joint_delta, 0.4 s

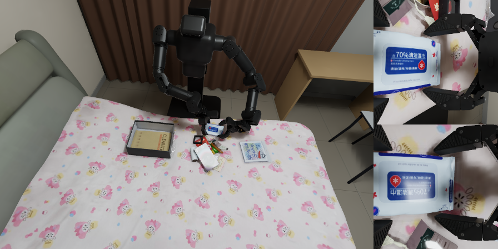R joints -52 -1 89 -75 -43 59 17, 298 165 8, -11 33 -94, 99 -8 -14, 107. L joints -14 47 -36 -63 7 -18 -72, 301 236 11, -15 -70 -70, -99 7 14, 108. Camera 1249 140 1185, -64 -10 -76, -16 99 0

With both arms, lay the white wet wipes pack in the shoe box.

R505502503506504494499474 L496492497515496492501478
